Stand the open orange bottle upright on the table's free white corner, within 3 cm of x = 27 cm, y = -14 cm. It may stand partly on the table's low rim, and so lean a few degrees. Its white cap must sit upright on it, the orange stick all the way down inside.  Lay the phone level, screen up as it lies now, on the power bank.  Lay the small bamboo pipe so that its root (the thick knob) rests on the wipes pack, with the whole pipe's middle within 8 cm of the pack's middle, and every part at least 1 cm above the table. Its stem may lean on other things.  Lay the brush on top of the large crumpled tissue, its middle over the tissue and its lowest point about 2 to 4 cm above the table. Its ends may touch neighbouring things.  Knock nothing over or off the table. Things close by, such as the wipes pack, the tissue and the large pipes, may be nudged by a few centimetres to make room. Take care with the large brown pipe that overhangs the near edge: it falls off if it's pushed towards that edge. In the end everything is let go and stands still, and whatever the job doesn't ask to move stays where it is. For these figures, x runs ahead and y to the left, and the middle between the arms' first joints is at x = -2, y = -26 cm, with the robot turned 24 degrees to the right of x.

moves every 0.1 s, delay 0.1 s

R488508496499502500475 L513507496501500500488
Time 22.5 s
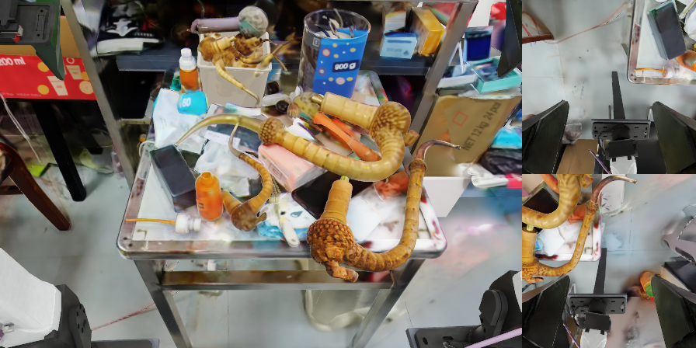C547 R593563360498587549600498506087 L426568353498588547600498508087

R476516493498504500475 L526513492501500500488
R466521489498506501484 L536516488503500500492
R476510491501507500500 L526504492506498501500
R479507492503510500500 L523502493508496501500
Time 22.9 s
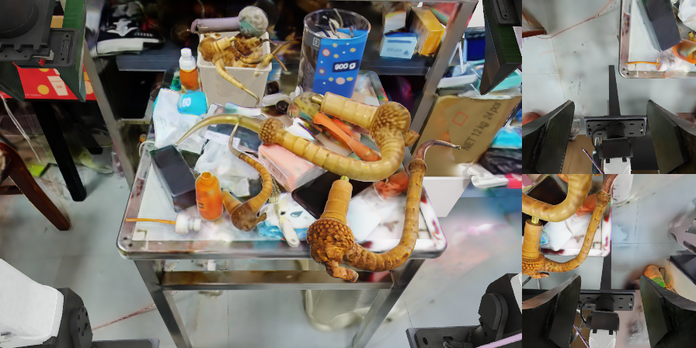C547 R584570358497590543600500507063 L435574350501590543600497503075

R477509492503512499500 L525505495508495501500
R469517489501511500500 L534512492506497500500
R478511492501510500500 L524506495506496500500
R480510494502512500500 L522505496507494500500
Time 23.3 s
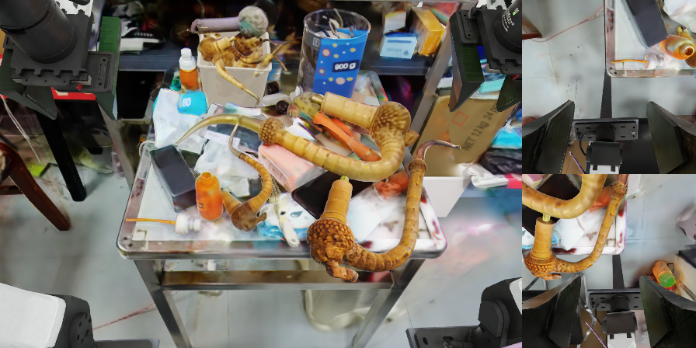C547 R575576355500591541600499503063 L445579346501589545600498501075

R478511494502512500500 L525507496507494500500
R469517490501511500500 L533512491507495500500
R479512492501510500500 L522506495507495499500
R480511493502512500500 L521505496507493499500
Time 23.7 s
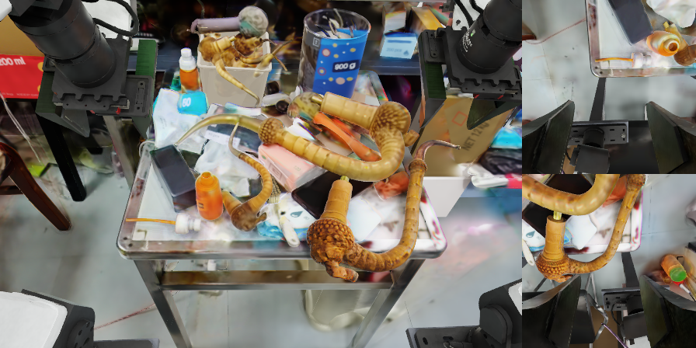C547 R566581352502592538600499497063 L455584343501588547600499500075

R478513493502513500500 L524506497508493499500
R470519489500512500500 L533511493507495499500
R479514492500510500500 L523507495506494499500
R480516495500511499500 L521506497507493499500
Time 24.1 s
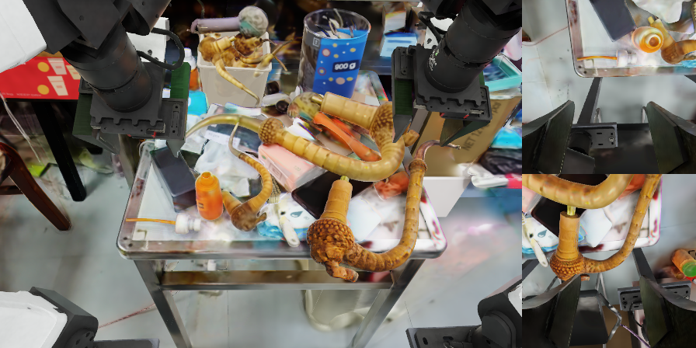C547 R557586349504593538600500491063 L465589341501587549600500499075

R477519495500512499500 L524508497508493499500
R469524491498511499500 L532514493507495499500
R478519493499509499500 L523509497506494499500
R480520495499510499500 L519513502505493499500
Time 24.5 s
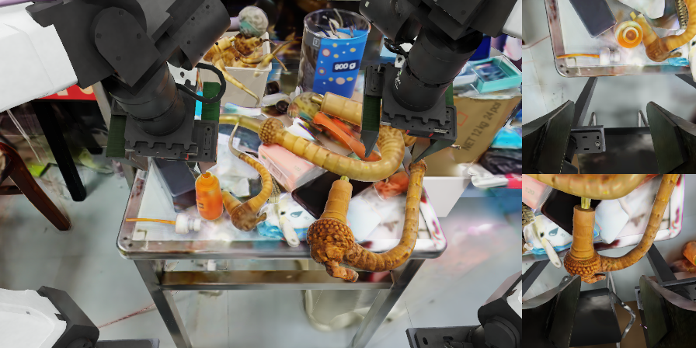C547 R548592346506594535599500484063 L474593337501586552600500499075

R480523495500510498500 L520519505505493499500
R482521496500508498500 L517518503505495500500
R485525497500507498500 L513520507504496499500
R489523500501507498500 L507519512505495499500
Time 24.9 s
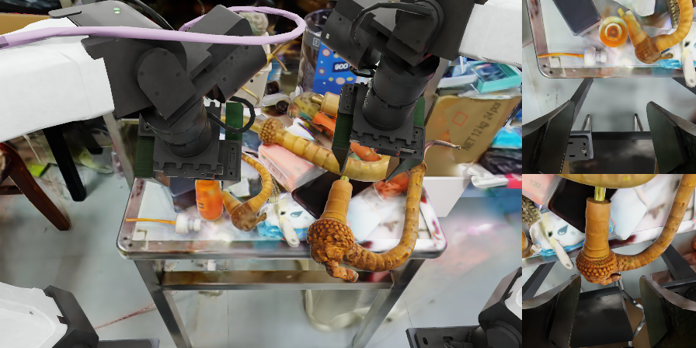C547 R541599345508594533598500479063 L480599337499585553600500501075

R491523500501505498500 L505520513504496499500
R494516501501504498500 L504513512504497500500
R497514501501503498500 L502509512504497499500
R498513501501502498500 L501508511504498499500
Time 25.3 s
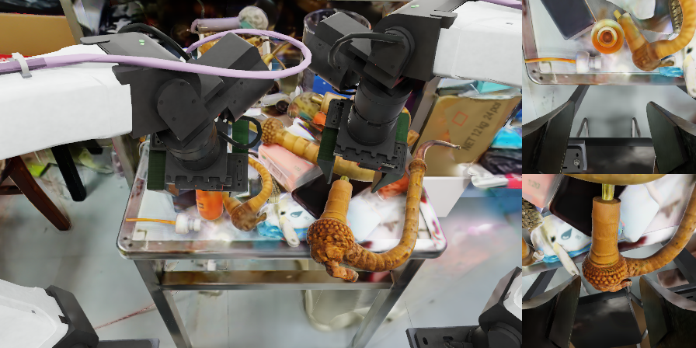C547 R537605345508594532597500475063 L482606338499584554600499502075

R499515500501502497500 L499510510503498500500
R500514500500501497500 L498509510503498501500
R500512500501501497500 L498508510503498501500
R500511500501501497500 L497507509
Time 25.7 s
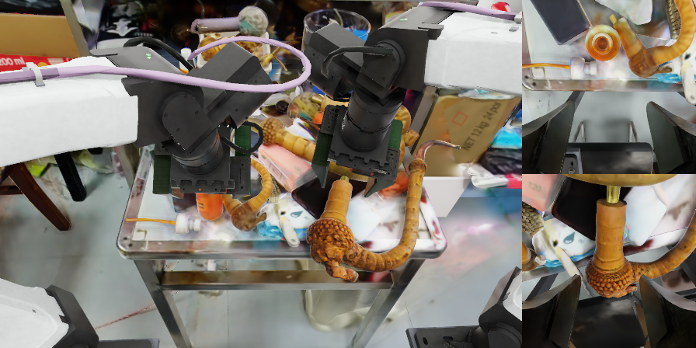C547 R536608345508594532597501474063 L483609340500584555600498503075

R501512499500501497500 L496508509
R501512499500501496500 L495507509
R502509499500501496500 L495505508
R503506498500501496500 L496502507
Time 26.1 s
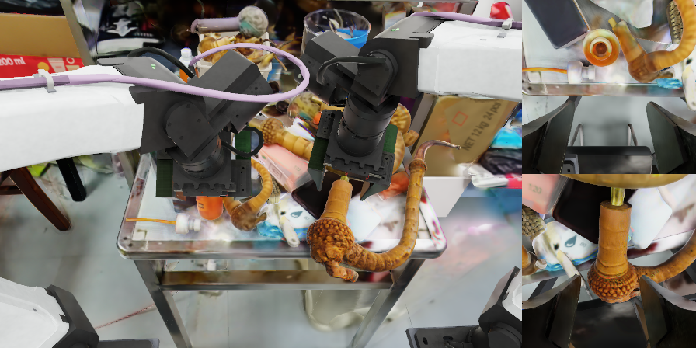C547 R535611346508594533597501474063 L483612341500583555600497504075

R504504498500501496500 L496500505
R505503497500501496500 L496500504
R505503497500501496500 L495500504
R505503497500501496500 L495500504
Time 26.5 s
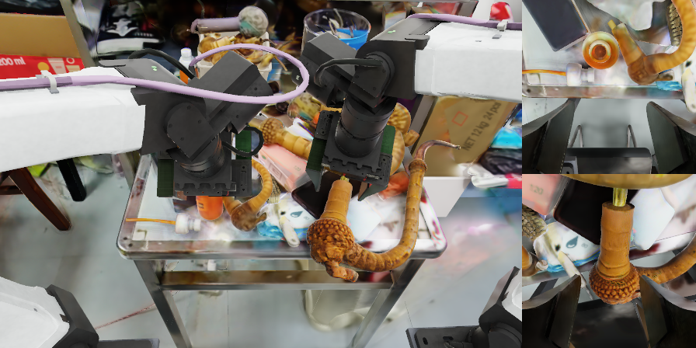C547 R535611346508594533597501474063 L483612342500583556600497504075

R505503497500501497500 L495500503
R505503498 L496500502
R504502499 L497500501
R502500499
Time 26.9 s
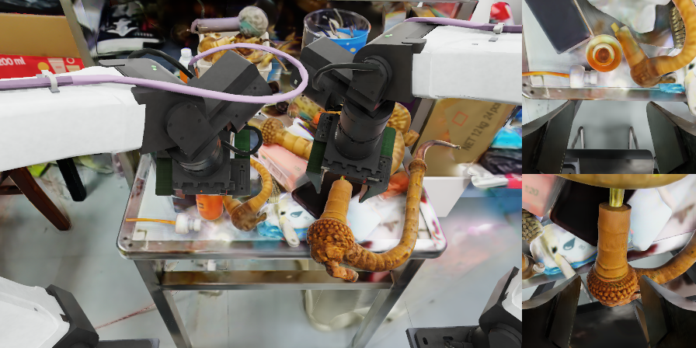C547 R535612345510594533596499473063 L482612342499582557600499504075

hold
hold
hold
R501506501 L500506506
R502512503500501500500 L499513512
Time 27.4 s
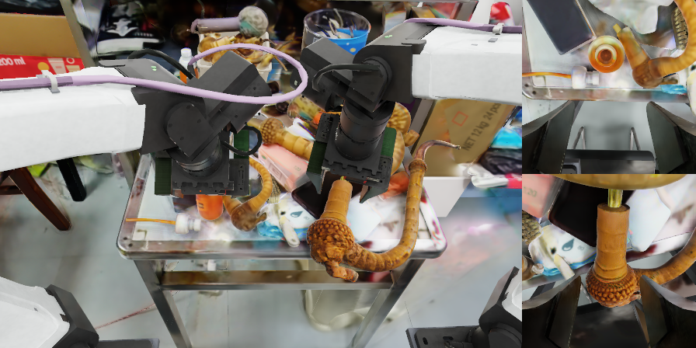C547 R535612345510594533596499473063 L482612343498582557600499504075

R502517505 L499518517
R500519509501502501500 L501519518
R498520511 L504518519500502497500
R499520513501503502500 L507516518500503496500
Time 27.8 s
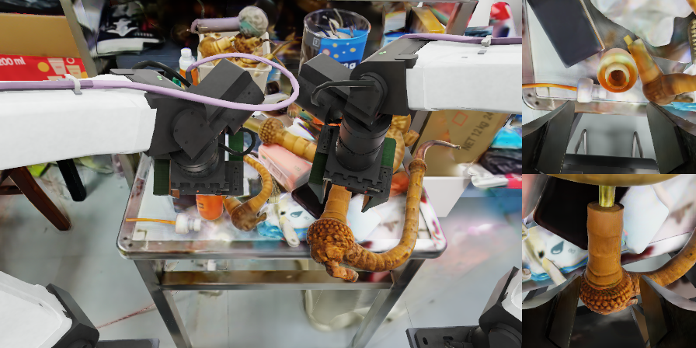C547 R537617344512594532596496473063 L479618347494582556600502507075

R499513512502503502500 L508511513500503496500
R499511512502503502500 L510510511500504496500
R498510511502502502500 L509509510500503496500
R500511510 L507510510499503496500
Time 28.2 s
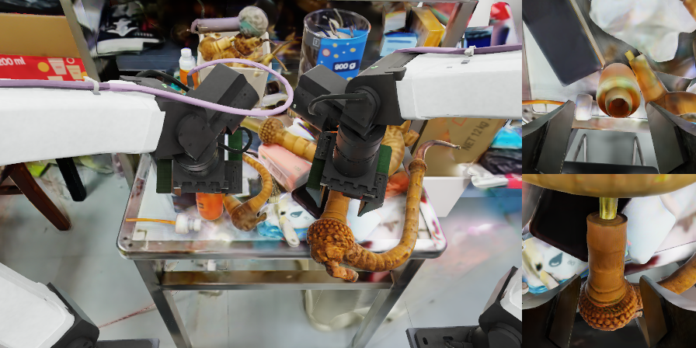C547 R537622346512594532596497471063 L478622352495582557600502507075

R500510509 L507509508499503496500
R500509509 L508505504499503496500
R500509509501502501500 L509503501499503496500
R501510509 L508501500499502496500
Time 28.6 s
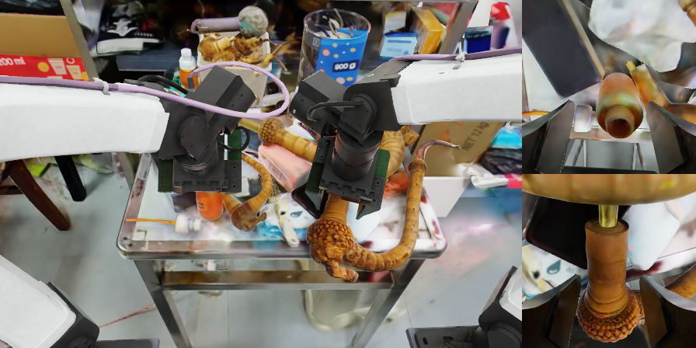C547 R537625347513594532596497471063 L478625354495582557600502506075

R501510509 L507501499499502497500
R501508508 L507502498498502497500
R501505508 L507502498498502497500
R501503507 L506502498498502497500
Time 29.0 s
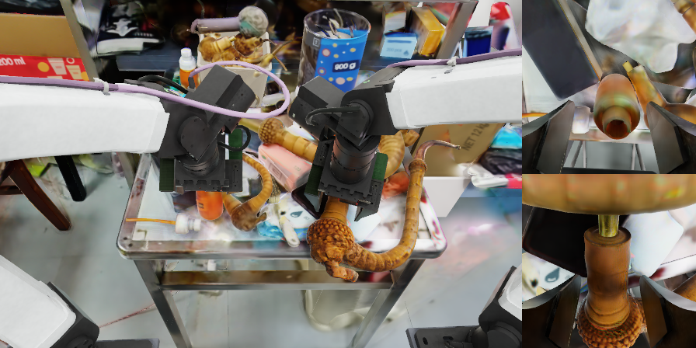C547 R537627348513594532595497470063 L479625354496582557600500506075

R501502506 L504501499
R501502505 L503500500
R501502505
R501502504
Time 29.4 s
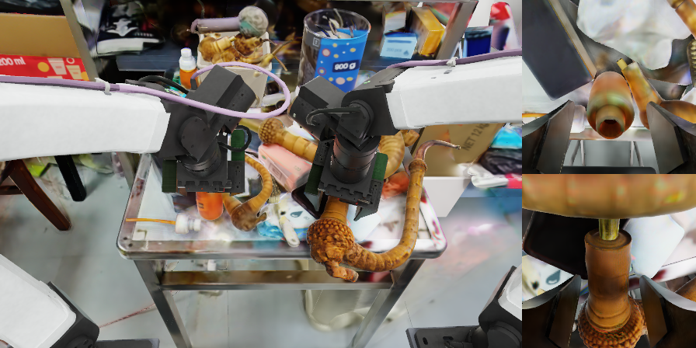C547 R537628348513594532595498469063 L480625354499583556600498504075

R500501503
hold
hold
hold
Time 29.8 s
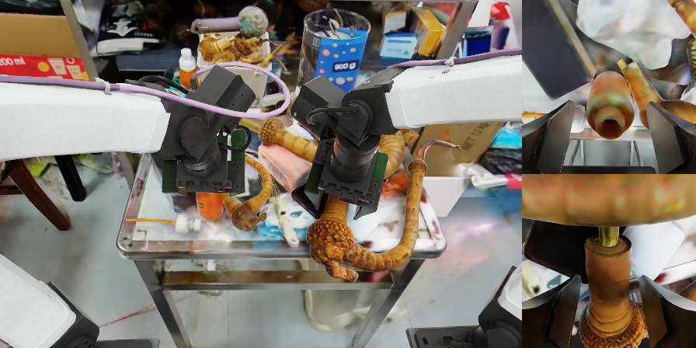C547 R537628349513594532595498468063 L480625354499583556600498504075

R500500500500500500468 L500499500501500501460
R500500500500500500468 L500499501501500501460
R500500500500501500480 L500499501501500501475
R500500500500501500491 L500499500501500501488
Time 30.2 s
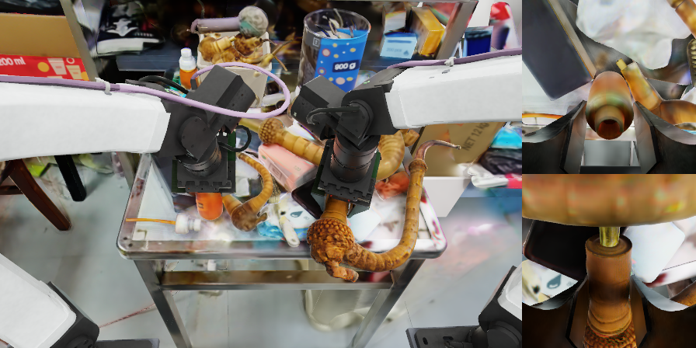C547 R537628349513594532595498469040 L480625354499583556600498504046

R500500500500501500491 L499499500501499500488
R500500500500501500491 L499499500501499501488
R502499500 L499484500
R504499501500499500490 L499470500
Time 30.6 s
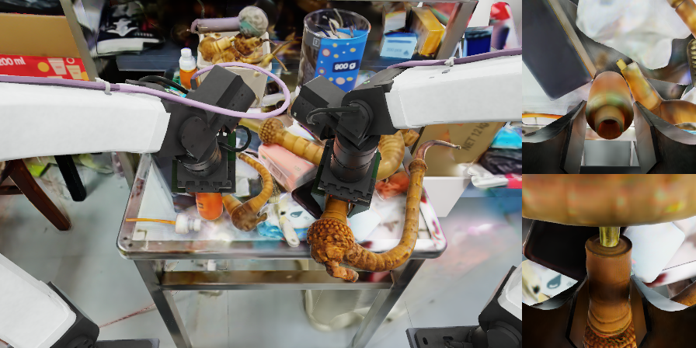C547 R537628349513594532595498469040 L480625354499583556600498504046

R506499501 L498456499
R507499502 L497446498
R509499501500498500490 L484452489
R510498501 L470461478
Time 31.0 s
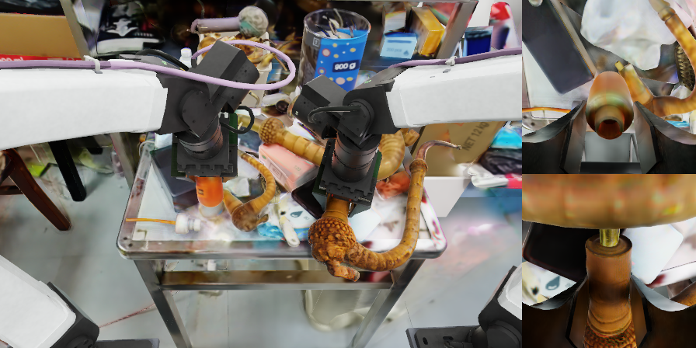C547 R538628350513594532595498469040 L481616355499582557600498504046

R509498500 L471476477
R509498500501498500490 L466487475
R510498500 L462499472496501502490
R510498500501497500490 L463503472495501502490
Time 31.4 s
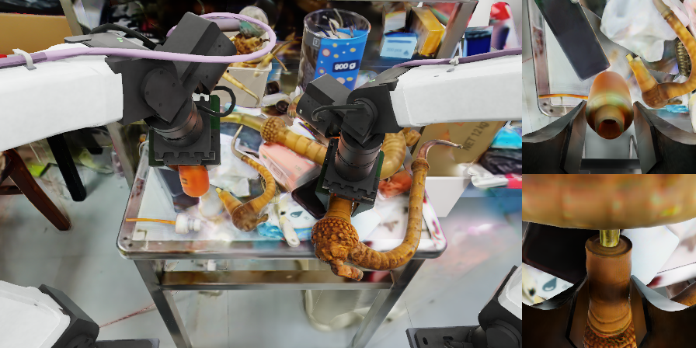C547 R539628350512594531595498469040 L474607351499581559600497506046

R508498500 L463500470496502500490
R506498500 L466499470497503499490
R504498500 L469501471497503500490
R504498499 L470505471497504500490
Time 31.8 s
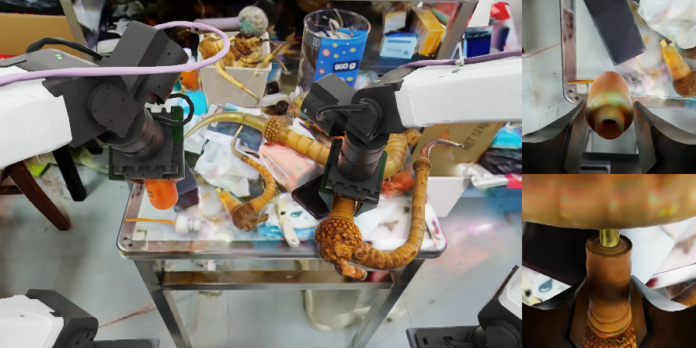C547 R540628350512594531595498470040 L461607345497581558600498508046

R503498500 L471509472496504500490
R502498500 L476518476496504499490
R501498500 L486522482496505499490
R501498500 L498525489497505498490
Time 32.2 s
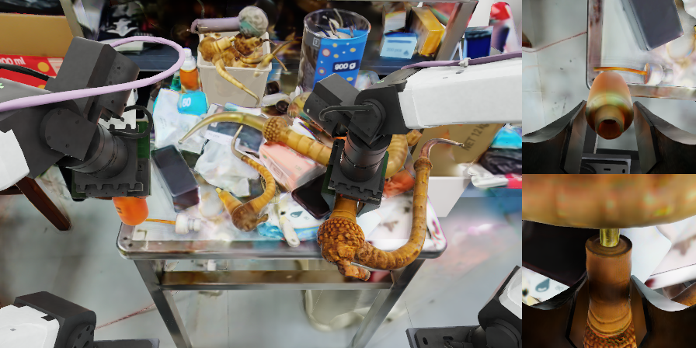C547 R541628350512594532596498471040 L451611338495582557600500509046

R501498500 L503523496499505498490
R501498500 L506513502503503496490
R500498500 L506508506505502496490
R500498500 L506505507505502496490
